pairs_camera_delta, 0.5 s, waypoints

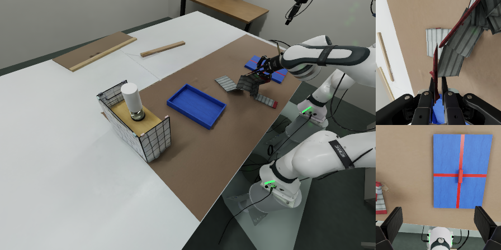R 668 -681 997, -11 60 79, 58 -60 55, 87. L 407 -324 907, -49 3 87, 36 92 17, 12. Camera 717, 11 -58 -81

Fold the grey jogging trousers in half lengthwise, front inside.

R: position x=+2 y=+25 z=-42 rotation rx=+1.7 ry=-9.0 rz=-1.2 | L: position x=+8 y=-16 z=-74 rotation rx=-2.7 ry=-0.8 rz=+0.7 grip=-12
